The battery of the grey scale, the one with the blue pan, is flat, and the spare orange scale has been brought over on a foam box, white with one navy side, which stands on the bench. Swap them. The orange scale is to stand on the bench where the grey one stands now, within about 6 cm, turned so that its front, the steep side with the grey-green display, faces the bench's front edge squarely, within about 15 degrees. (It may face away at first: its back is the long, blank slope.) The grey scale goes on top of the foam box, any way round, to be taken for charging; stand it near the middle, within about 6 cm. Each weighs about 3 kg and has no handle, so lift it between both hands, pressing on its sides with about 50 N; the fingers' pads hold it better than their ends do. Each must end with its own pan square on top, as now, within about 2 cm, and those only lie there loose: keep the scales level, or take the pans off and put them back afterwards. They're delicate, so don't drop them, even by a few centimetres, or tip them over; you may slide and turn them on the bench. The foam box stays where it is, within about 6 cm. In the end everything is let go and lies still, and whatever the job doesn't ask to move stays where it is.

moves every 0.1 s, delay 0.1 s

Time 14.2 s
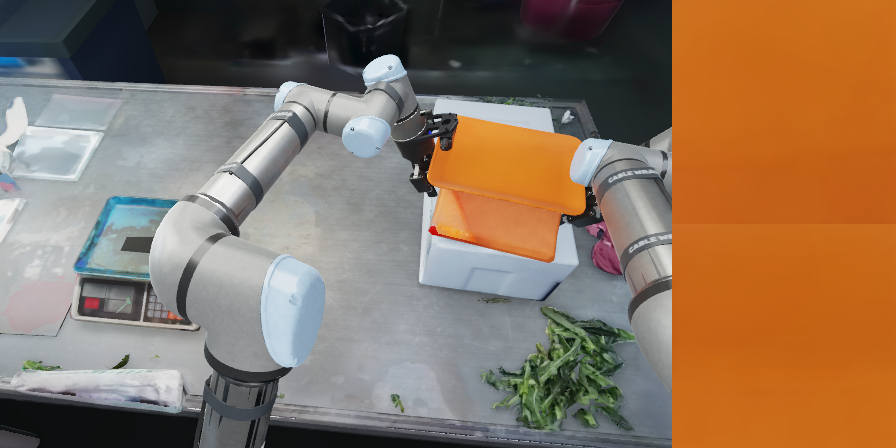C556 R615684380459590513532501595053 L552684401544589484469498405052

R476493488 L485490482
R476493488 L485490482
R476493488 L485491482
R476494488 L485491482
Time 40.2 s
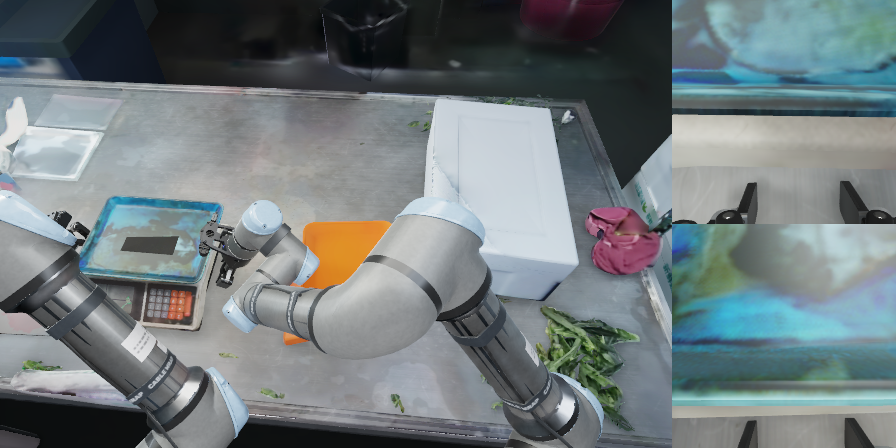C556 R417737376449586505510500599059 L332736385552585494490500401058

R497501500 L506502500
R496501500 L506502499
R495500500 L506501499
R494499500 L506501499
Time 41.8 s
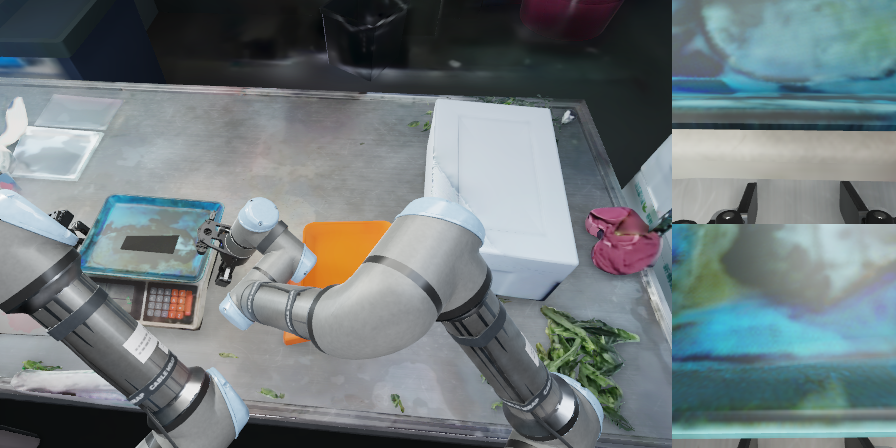C556 R417736376451587504511501599059 L334734384551586495490500400058

R492486500 L503495501
R492487500 L504497501
R492488500 L504497501
R492488500 L504498500
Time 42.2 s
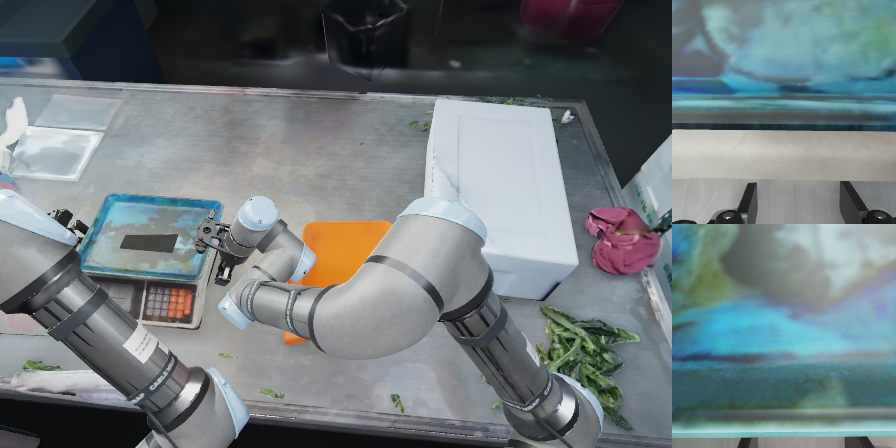C556 R417735376451587504511501599059 L334733384551586495490500400058

R493489500 L504498500
R493489500 L504498500
R493489499 L504498500
R493489499 L504498500
R493489499 L504498500
R493489499 L504499500
R494483500 L505495501
R495478500 L506491501
R498471501 L509484502
R501467502 L512478503
R505468504 L516478505
R508472505 L519481506
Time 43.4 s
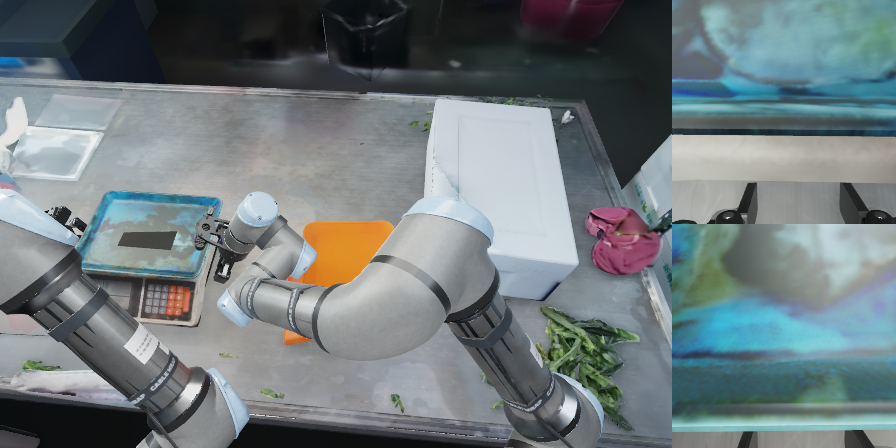C556 R418730377451587505511501599059 L335730385551586495490500400058

R511475506 L521484507
R513478507 L523486508
R514479507 L525487508
R515480507 L526487508
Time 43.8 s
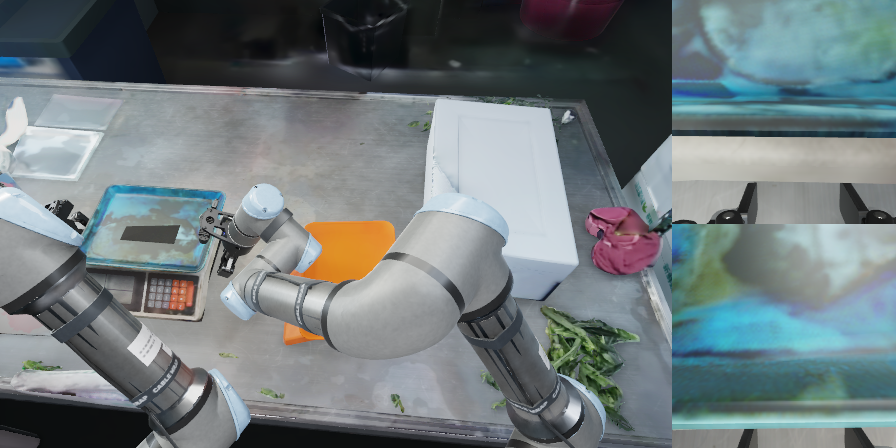C556 R422726379450587505511501599059 L339726387551586495490500401058

R515480507 L526487508
R515480507 L526488508
R515480507 L526488508
R515480507 L526488508
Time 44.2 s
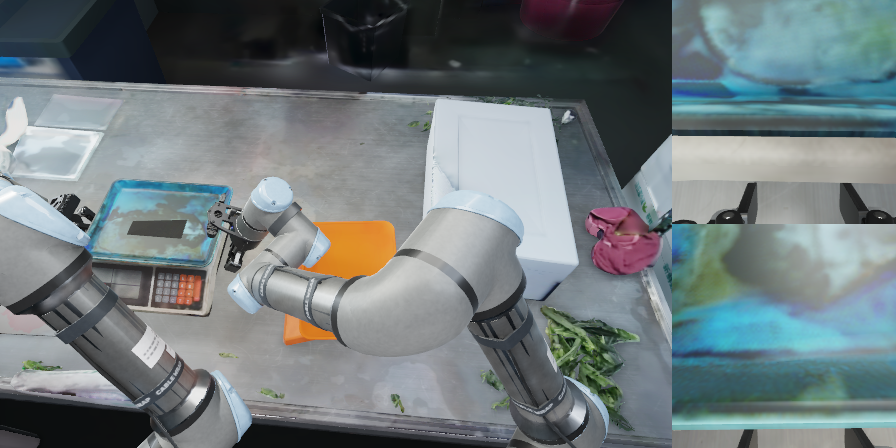C556 R426724381450587505511501599059 L344724389551586495490500401058

R511483505 L522490506
R511483505 L522490506
R511483505 L522490506
R512482506 L524490507
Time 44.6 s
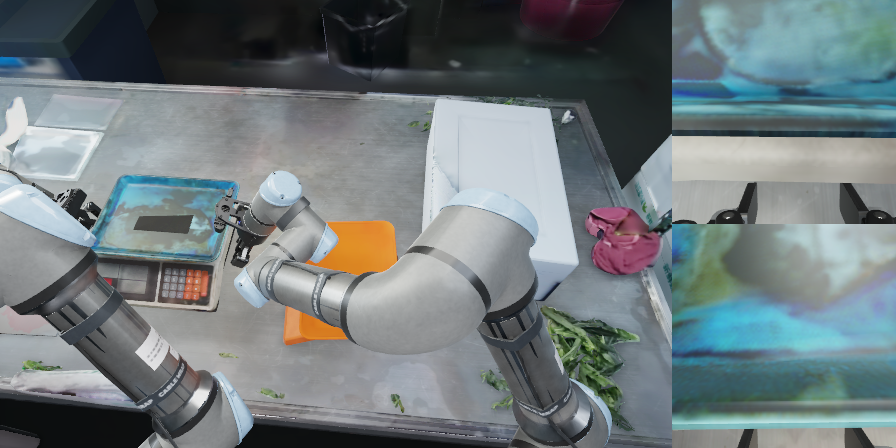C556 R431722382450587505511501599059 L348721390551586495490500401058

R514481506 L525489507
R515481507 L526488508
R515480507 L526488508
R515480507 L526488508
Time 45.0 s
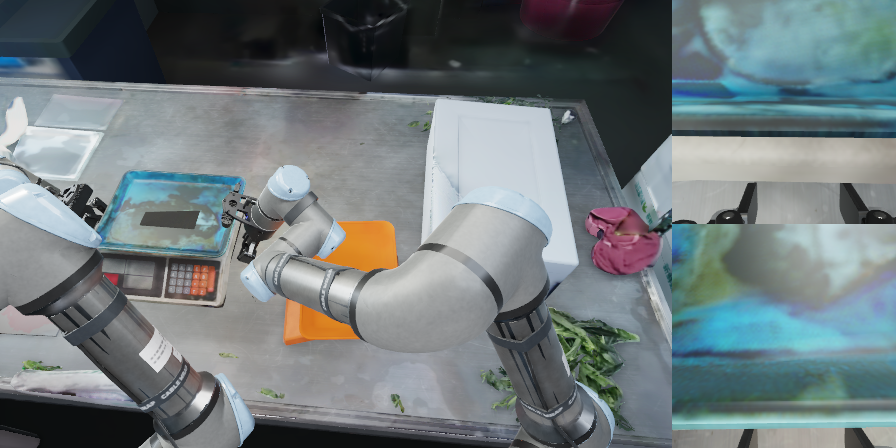C556 R435719384450587505511501599059 L352719392551586495490500401058

R515480507 L526488508
R511483505 L522490506
R511483505 L522490506
R511483505 L522490506
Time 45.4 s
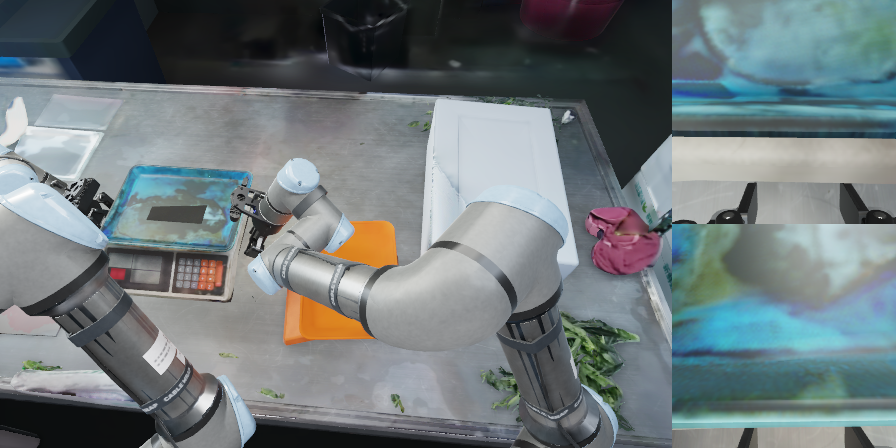C556 R440717386450587505511501599059 L357716394551586495490500401058

R513483506 L524489507
R514482506 L525488507
R515481507 L526488507
R515481507 L526488507
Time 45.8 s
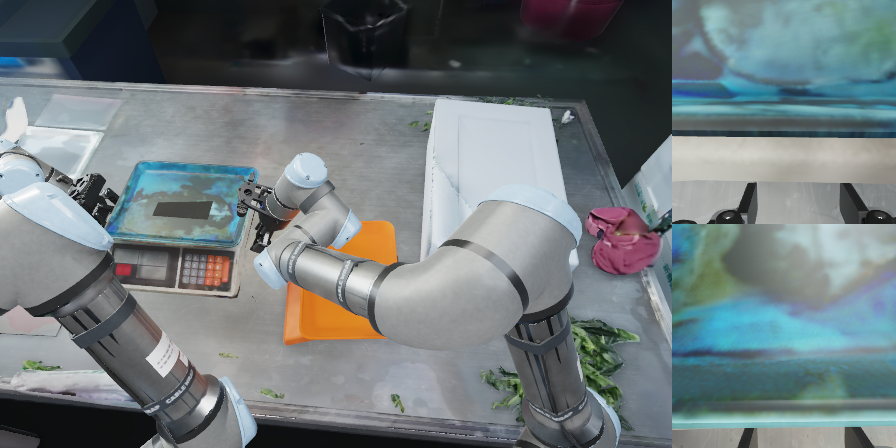C556 R444715388450587505511501599059 L361714396551586495490500401058

R515481507 L527488508
R515481507 L527488508
R511483505 L522490506
R511483505 L522490506
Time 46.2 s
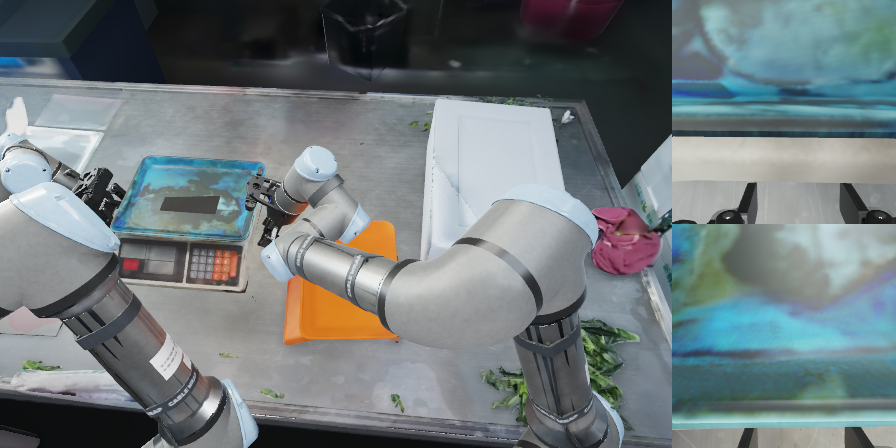C556 R449712390450587505511501599059 L366712398551586495490500401058

R511483505 L523490506
R513482506 L524489506
R514482506 L525488507
R515482506 L526488507
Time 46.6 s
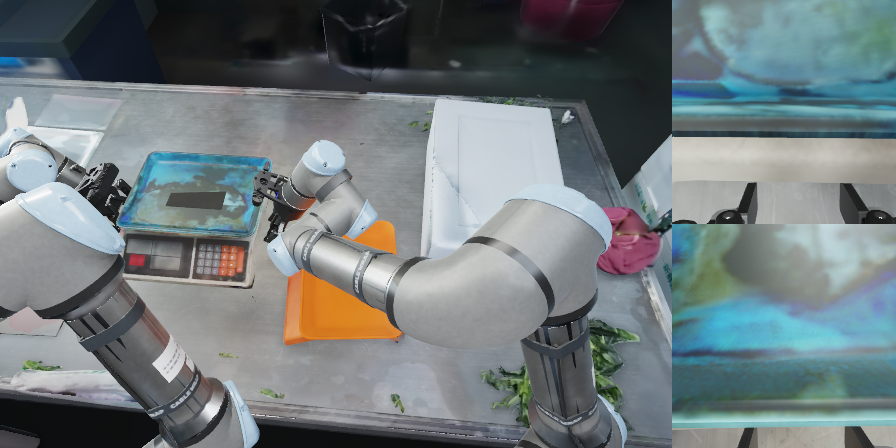C556 R453710391450587505511501599059 L370710399551586495490500400058

R516481507 L527488507
R516481507 L527487508
R516481507 L527487508
R511484505 L522489506
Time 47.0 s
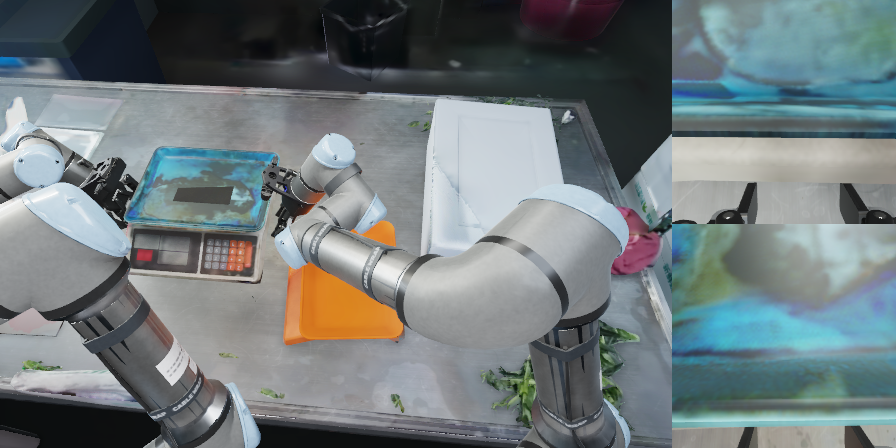C556 R458707393450587505511501599059 L375708401551586495490500400058

R511484505 L521489506
R511484505 L522489506
R513483506 L523489507
R515483506 L525488508
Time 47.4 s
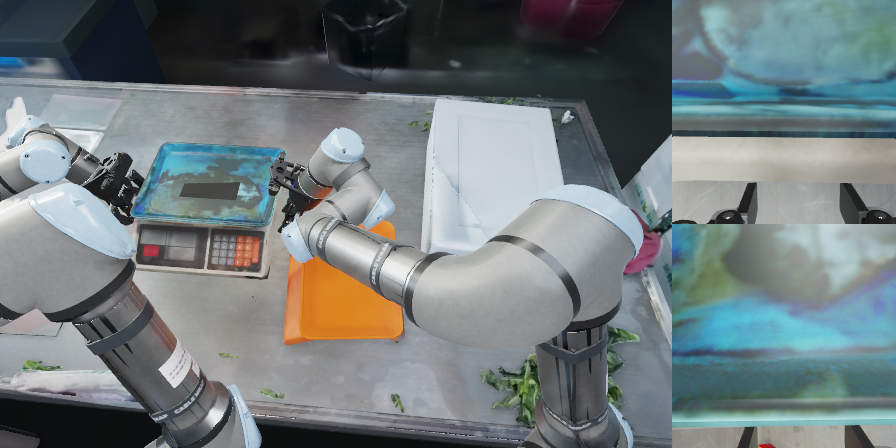C556 R462705395450587505511501599059 L379705402551586495490500400058

R516482507 L526488508
R516482507 L526487508
R516482507 L526487508
R516482507 L526487508
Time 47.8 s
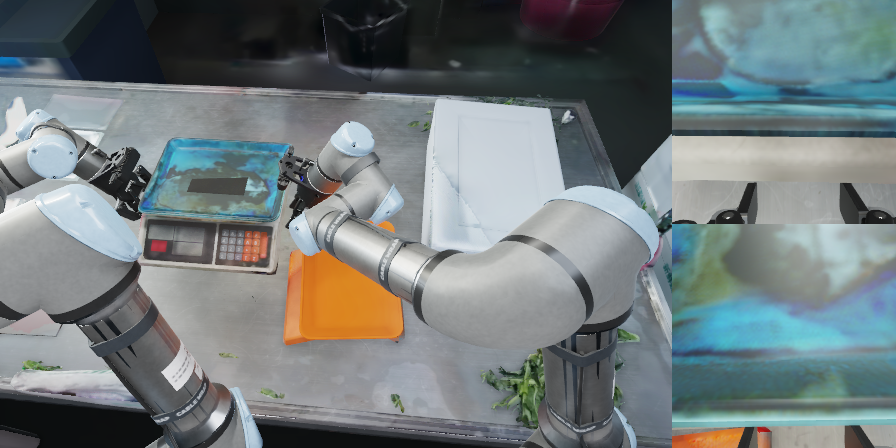C556 R467703396450587504511501599059 L384703404551586494490499400058

R511483506 L521489507
R511483506 L521489507
R511483506 L522490507
R513483507 L524489508
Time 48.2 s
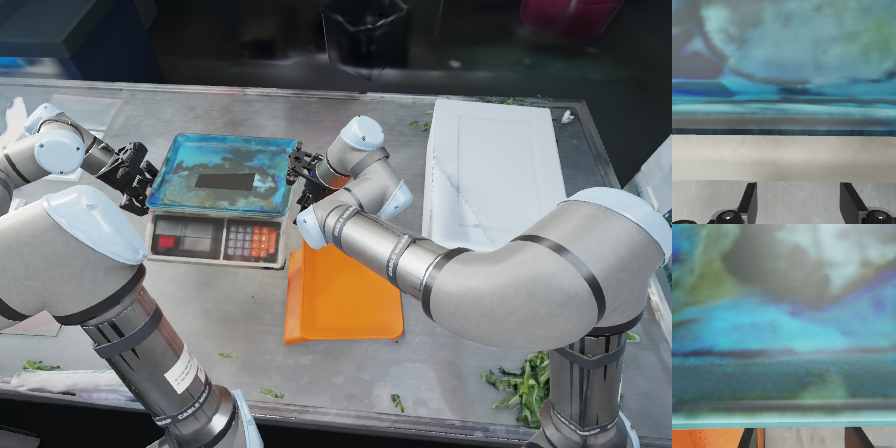C556 R471701398450587504511501599059 L388701406551586494490499401058

R514483507 L525489508
R515482508 L526488508
R515482508 L527488508
R516482508 L527488508
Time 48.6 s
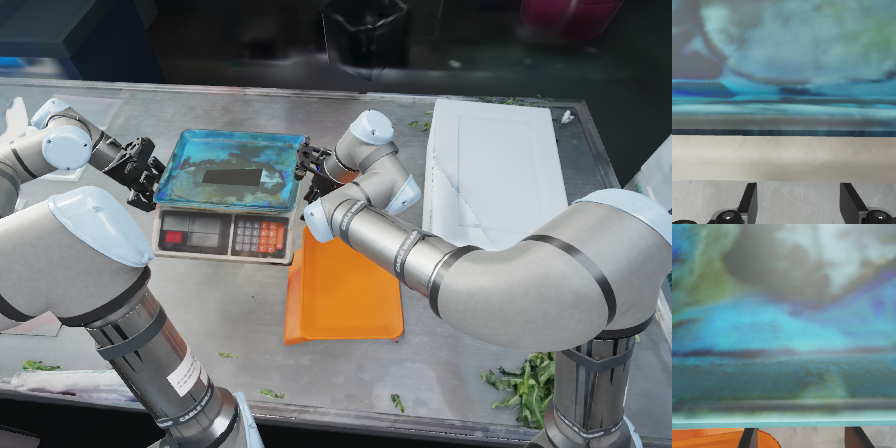C556 R476700399450587504511501599059 L393699408551586494490499400058

R516482508 L527488508
R511484506 L523490507
R511484506 L523490507
R512485506 L523490507
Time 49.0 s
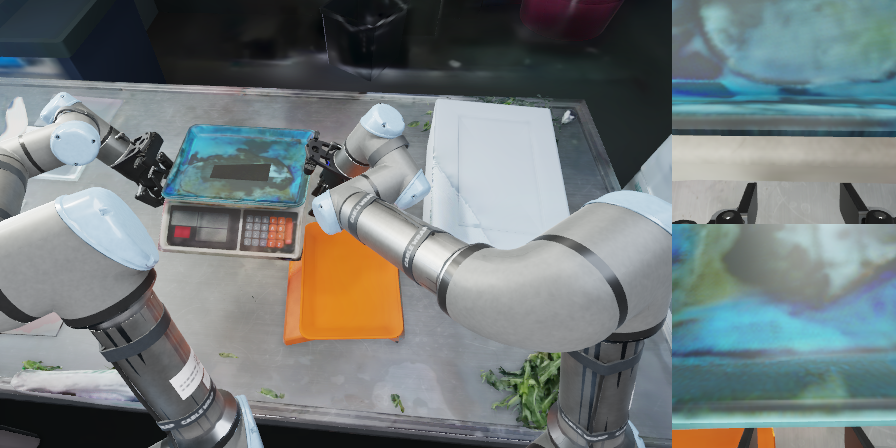C556 R481698401450587504511501599059 L398697409551586494490499400058

R513484507 L525490507
R515484507 L526489508
R516484508 L527489508
R516484508 L528489508
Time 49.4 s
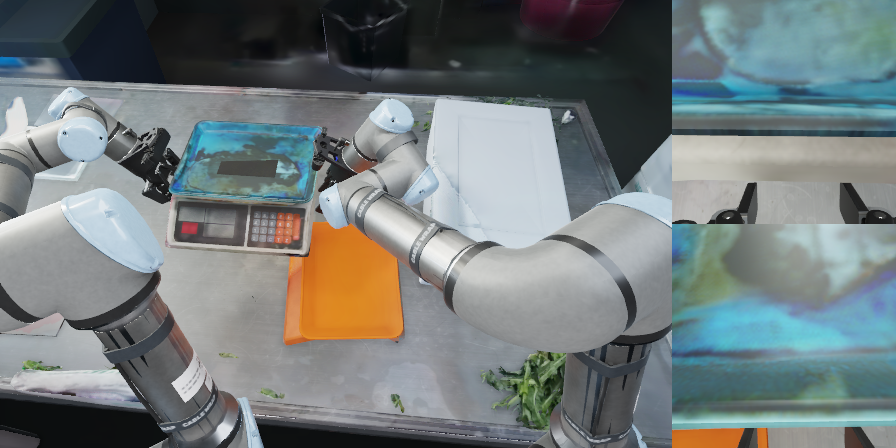C556 R486696403450587504511501599059 L403696411551586494490499400058

R516484508 L528489508
R516483508 L528489508
R511485506 L523491507
R511485506 L523491507
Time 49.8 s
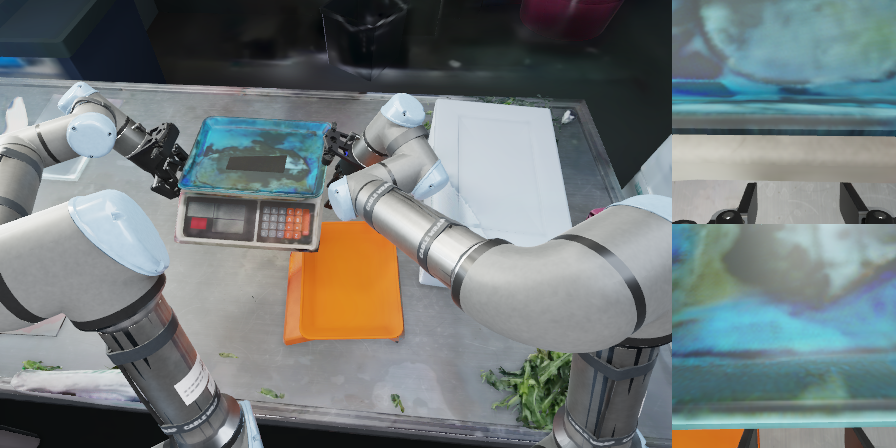C556 R491694405450587504511501599059 L408694413551586494490499400058

R512485506 L523491507
R514485507 L525491507
R515485507 L527491508
R516485507 L527491508
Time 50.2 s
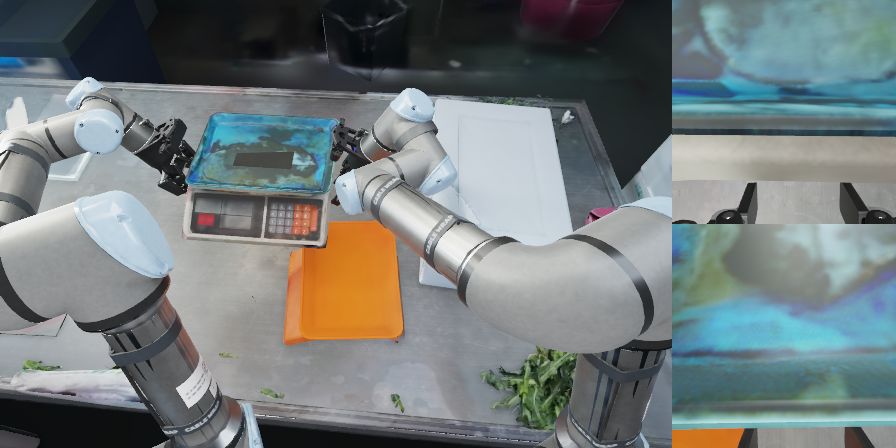C556 R495693406450587504511501599059 L412693414551586494490499400058

R517485508 L528491508
R517485508 L528491509
R517485508 L528491509
R512487506 L523493507
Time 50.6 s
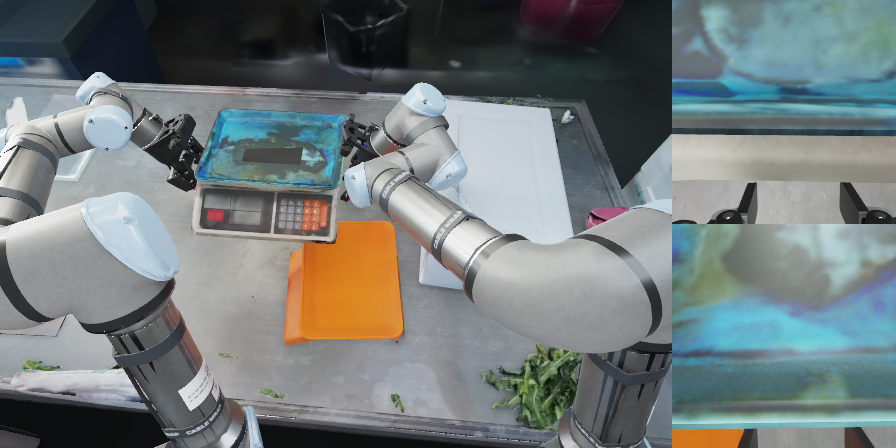C556 R501691408450587504511501599059 L418691416551586494490499400058

R512487506 L523493507
R512487506 L523494507
R514487507 L525493507
R515487507 L527493508
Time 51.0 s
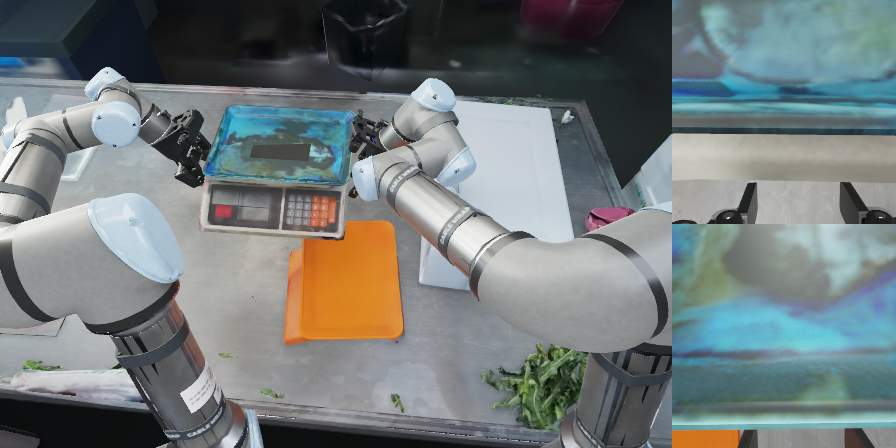C556 R505690409450587504511501599059 L422690418551586494490499400058

R516487508 L528493508
R517487508 L528493508
R517487508 L529493508
R517487508 L529493508
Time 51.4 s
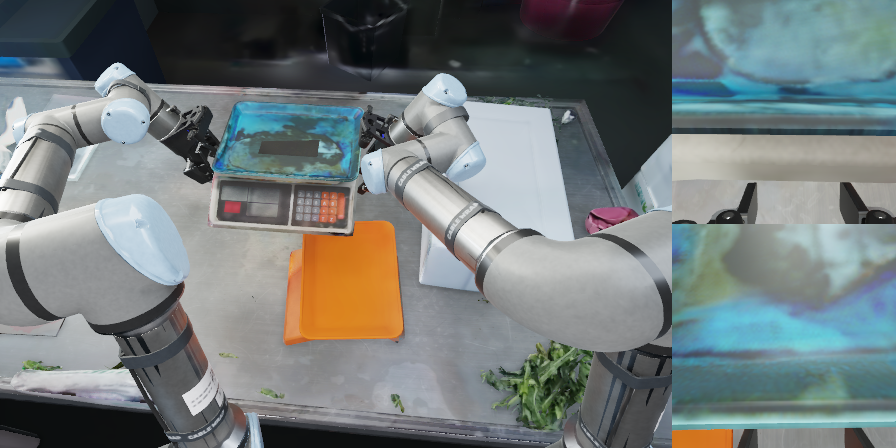C556 R510689411450587504511501599059 L427689419551586494490499400058

R512488506 L524494507
R512489506 L524495507
R512490506 L524495507
R514490507 L526494507
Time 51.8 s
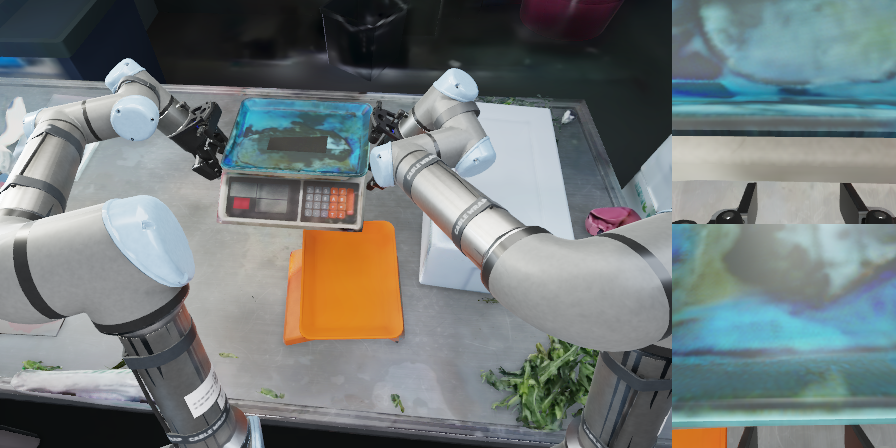C556 R515688413450586505511501599059 L432688421551586494490499400058

R515490507 L527494508
R516490508 L528494508
R517490508 L529494508
R517490508 L529494508
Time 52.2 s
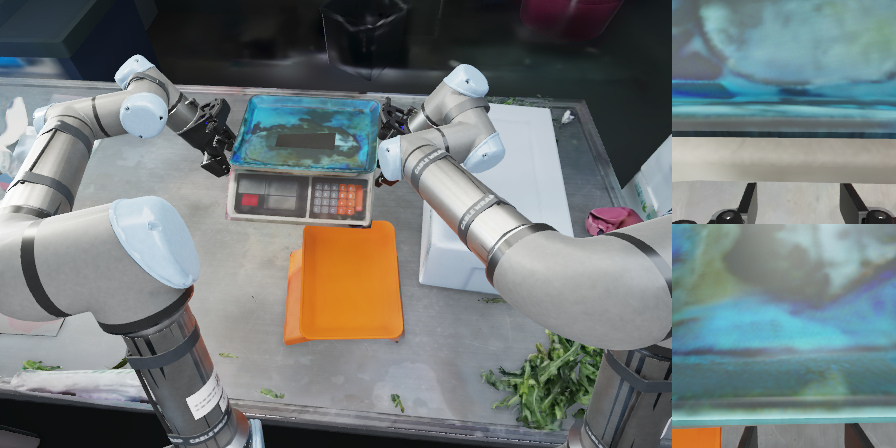C556 R520687414450586505511501599059 L437687423551586494490499400058

R517490508 L530493508
R511491506 L524494506
R512491506 L524494506
R512491506 L525495506
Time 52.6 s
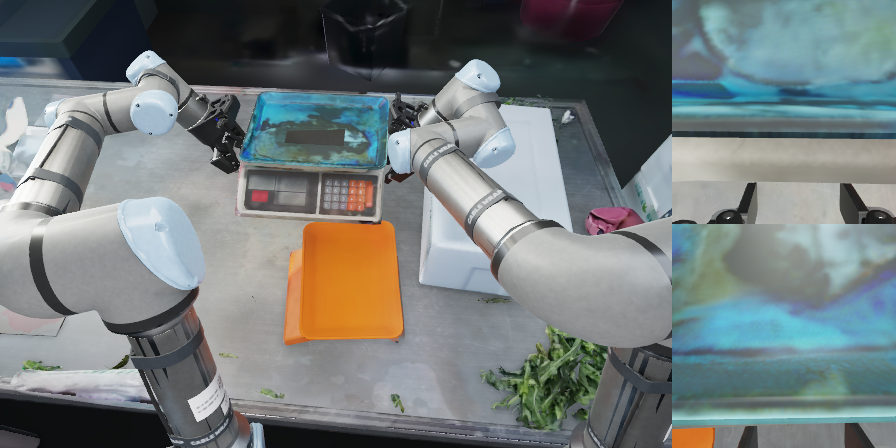C556 R526686416450586505511501599059 L443686424551586494490499400058

R514491507 L527495507
R515491507 L528494508
R516491508 L529494508
R517491508 L529494508
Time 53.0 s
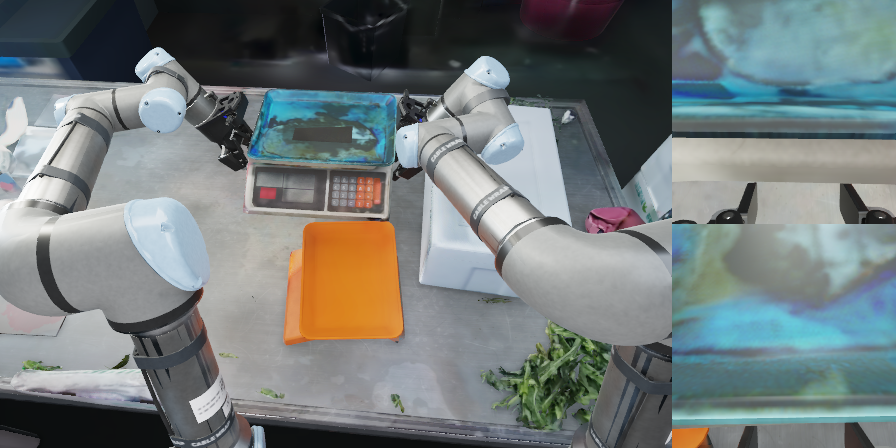C556 R530685417450586505511501599059 L447685426551586494490499400058

R517491508 L530494508
R517491507 L530494508
R512492506 L525495506
R512492505 L525495506
